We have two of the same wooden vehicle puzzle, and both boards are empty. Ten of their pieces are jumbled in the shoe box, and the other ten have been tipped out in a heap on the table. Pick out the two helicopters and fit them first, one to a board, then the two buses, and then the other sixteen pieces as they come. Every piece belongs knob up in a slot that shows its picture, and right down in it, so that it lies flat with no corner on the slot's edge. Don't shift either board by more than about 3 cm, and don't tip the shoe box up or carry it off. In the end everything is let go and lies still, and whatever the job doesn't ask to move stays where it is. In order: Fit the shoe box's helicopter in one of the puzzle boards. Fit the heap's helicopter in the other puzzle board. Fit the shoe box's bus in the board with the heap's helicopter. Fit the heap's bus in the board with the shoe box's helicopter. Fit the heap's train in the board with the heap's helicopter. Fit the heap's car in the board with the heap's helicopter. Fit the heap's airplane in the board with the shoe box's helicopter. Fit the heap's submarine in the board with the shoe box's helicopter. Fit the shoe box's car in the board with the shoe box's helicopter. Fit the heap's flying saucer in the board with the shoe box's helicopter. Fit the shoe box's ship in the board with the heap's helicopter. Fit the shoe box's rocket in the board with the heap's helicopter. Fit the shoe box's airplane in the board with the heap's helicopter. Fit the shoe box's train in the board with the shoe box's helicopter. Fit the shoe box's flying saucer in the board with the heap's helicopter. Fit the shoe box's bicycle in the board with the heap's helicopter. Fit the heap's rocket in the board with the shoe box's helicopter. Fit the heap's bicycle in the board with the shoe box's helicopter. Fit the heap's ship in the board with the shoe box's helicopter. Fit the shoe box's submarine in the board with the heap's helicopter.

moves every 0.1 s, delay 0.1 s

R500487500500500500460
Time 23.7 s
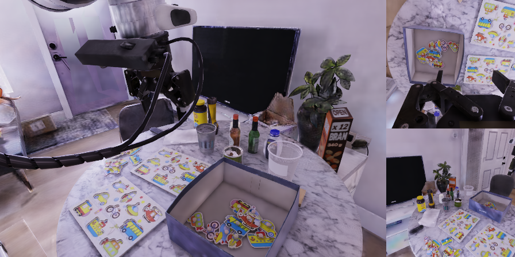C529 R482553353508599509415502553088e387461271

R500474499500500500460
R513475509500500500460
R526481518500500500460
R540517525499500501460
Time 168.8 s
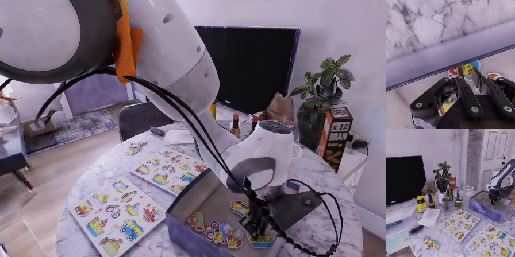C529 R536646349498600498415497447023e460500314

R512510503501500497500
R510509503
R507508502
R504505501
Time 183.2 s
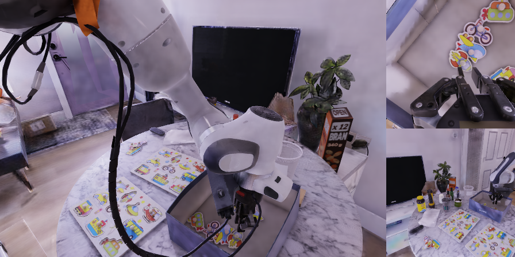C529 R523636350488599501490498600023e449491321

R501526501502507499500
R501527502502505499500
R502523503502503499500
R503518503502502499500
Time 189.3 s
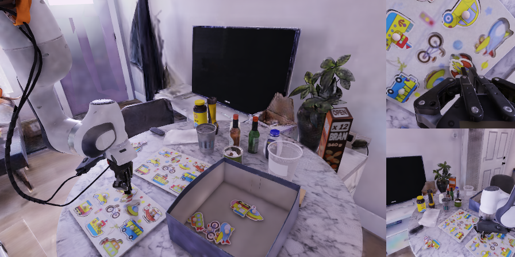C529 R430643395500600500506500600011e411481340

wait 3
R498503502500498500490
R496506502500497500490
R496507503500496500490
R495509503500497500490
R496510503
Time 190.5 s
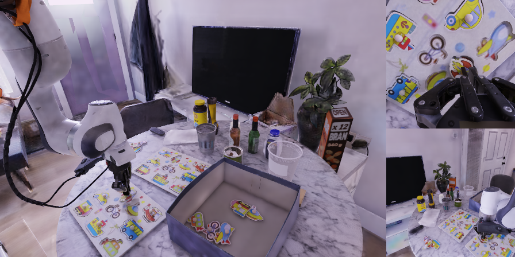C529 R429644394500600499504501600011e410482341

R500511506
R500511506
R500511507
R500511507
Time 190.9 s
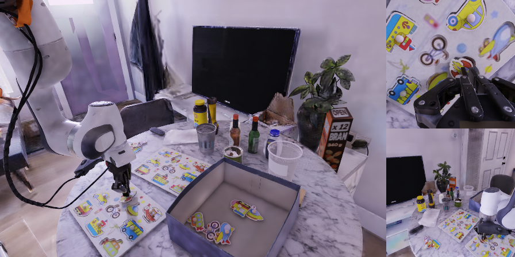C529 R429645393500600498504502600011e411482341

R500511508
R501510509
R501510509502498500490
R501509510503498500490
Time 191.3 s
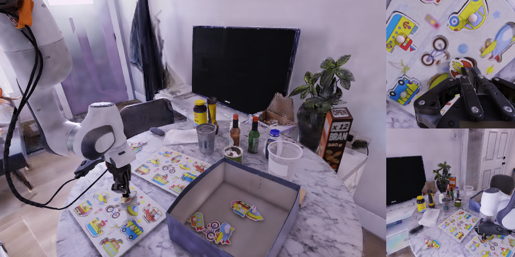C529 R429645393500600498504502600011e411482341

R501509509503498500490
R501508508
R500507505
R501504503
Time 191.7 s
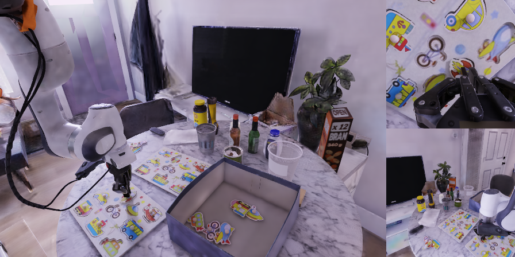C529 R429647394500600499503501600011e411484343

R501503502
hold
hold
hold
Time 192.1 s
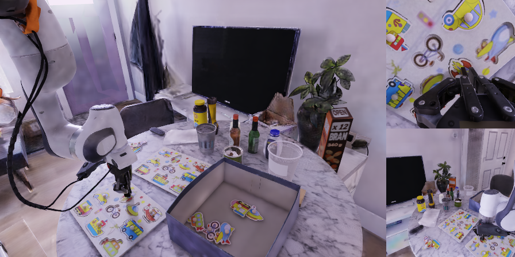C529 R429647395500600501502499600011e412484343

hold
hold
R500501499499501500519
R500501499499501500519
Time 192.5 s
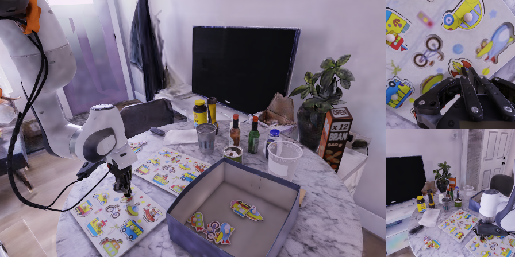C529 R429647395500600501502499600011e412484343

R500483499499500500519
R500464500500500499510
R505439496500500499494
R509418489499500500493
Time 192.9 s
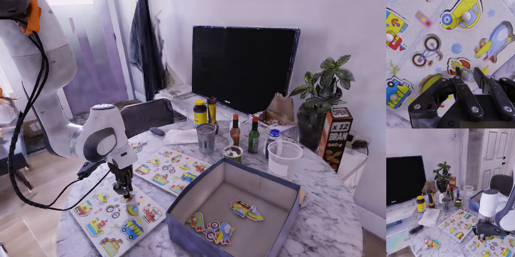C529 R430646396500600501503499600030e412483342

R527417476499500501493
R544423465
R562440456499501502500
R573456452499502503500
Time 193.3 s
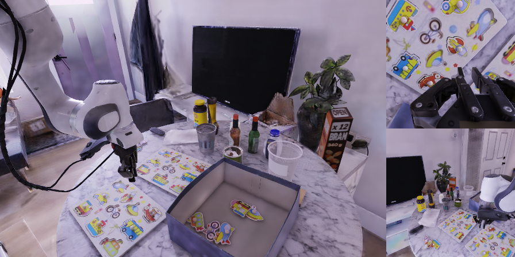C529 R437629396500600502503498600023e410474330

R578467452499502503500
R578473454499501503500
R578475458499501504500
R579475461499501504500
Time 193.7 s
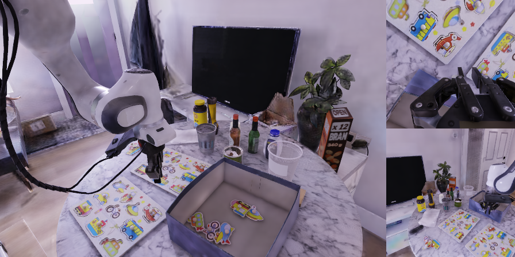C529 R466619381499600502505498600023e416469319

R580481463499501504500
R582488464500501504500
R580510462499501504500
R579528460499501505500
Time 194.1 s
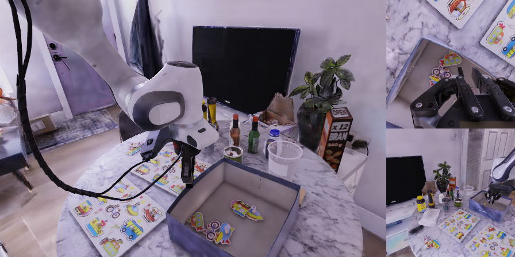C529 R492615369497600503507497600023e424471317

R566547460499501505500
R554558461499501505500
R534552473499500504500
R521542487500500503500
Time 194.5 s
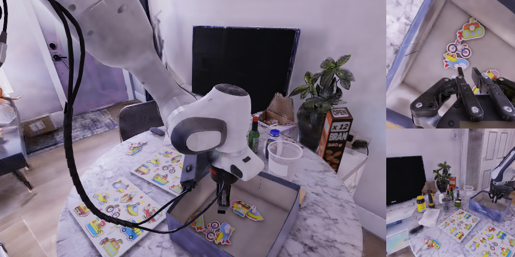C529 R512628355493600502509498600023e438480320

R511522500
R506507507
R503496509
R502491508
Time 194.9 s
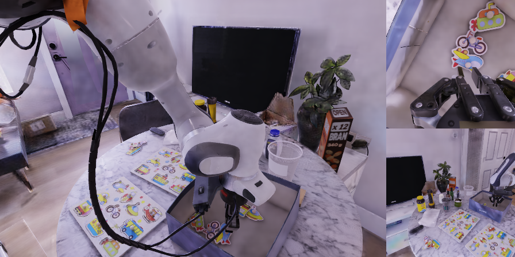C529 R516638351491600501509500600023e445488323

R502490505
R501490504
R500491503
R498492502
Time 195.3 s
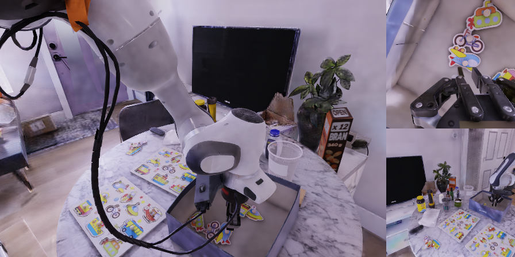C529 R517638353491600502509499600023e446488323

R497493501
R496495499
R495497498
R495499497
